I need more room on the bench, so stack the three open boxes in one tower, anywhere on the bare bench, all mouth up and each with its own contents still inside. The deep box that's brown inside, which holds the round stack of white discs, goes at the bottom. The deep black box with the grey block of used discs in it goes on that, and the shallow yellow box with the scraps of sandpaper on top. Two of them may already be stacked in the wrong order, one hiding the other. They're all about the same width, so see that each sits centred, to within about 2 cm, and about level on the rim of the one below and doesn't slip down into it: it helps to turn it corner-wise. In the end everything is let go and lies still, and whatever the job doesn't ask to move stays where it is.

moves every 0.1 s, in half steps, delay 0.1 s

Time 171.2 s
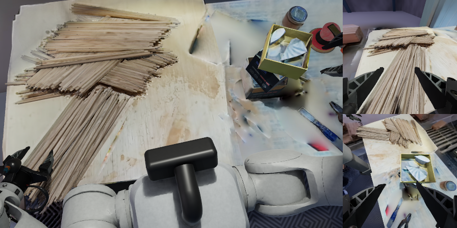C573 R605683345450585513530504595081e613615262 L394735294512560579599499486082e451717201

done
